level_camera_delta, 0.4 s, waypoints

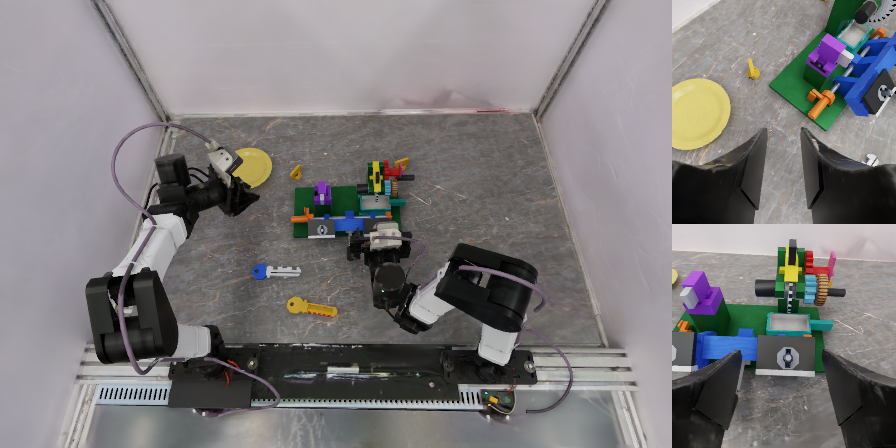R 68 848 449, -6 1 100, 100 -2 6, 81. L -226 795 528, 70 38 60, 66 -3 -75, 32. Camera 962, -3 88 48, 100 3 0

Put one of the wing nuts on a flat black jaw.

R519427577482469471500 L547555604475477527497
